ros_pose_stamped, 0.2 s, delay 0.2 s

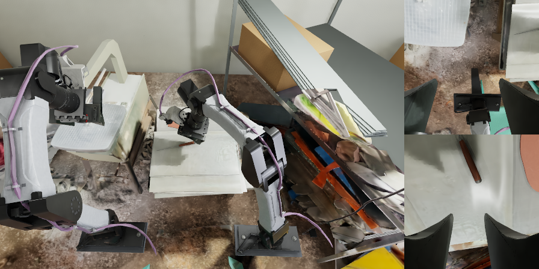R 339 -15 97, 6 25 -97, 99 -16 2, 43. L 274 317 283, 46 0 -89, 3 -100 1, 87. Camera -91 -28 811, 53 0 -85, 2 -100 1
right_pose: {position: {x: 0.3386, y: -0.0147, z: 0.0968}, orientation: {x: -0.756, y: -0.642, z: -0.102, w: 0.077}}
right_gripper: {position: 0.0428}
left_pose: {position: {x: 0.2735, y: 0.3169, z: 0.2830}, orientation: {x: 0.971, y: 0.015, z: 0.237, w: 0.004}}
left_gripper: {position: 0.0870}

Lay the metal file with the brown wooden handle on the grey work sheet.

right_pose: {position: {x: 0.3475, y: 0.0171, z: 0.0819}, orientation: {x: -0.671, y: -0.729, z: -0.094, w: 0.098}}
right_gripper: {position: 0.0418}
